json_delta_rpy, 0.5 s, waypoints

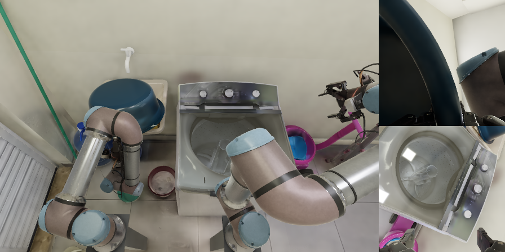R 428 -591 1309, 43 25 -87, 75 43 50, 88. L 467 330 1002, 45 -8 89, -89 -14 43, 31. Camera -92 -37 1941, 54 -2 -84, 1 -100 3

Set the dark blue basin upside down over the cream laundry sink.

{"right": {"position": {"x": 0.1, "y": 0.0, "z": -0.2}}, "left": {"position": {"x": 14.6, "y": 0.7, "z": -53.4}, "rotation": {"roll": -1.5, "pitch": 11.4, "yaw": 2.5}, "grip": 0.01}}
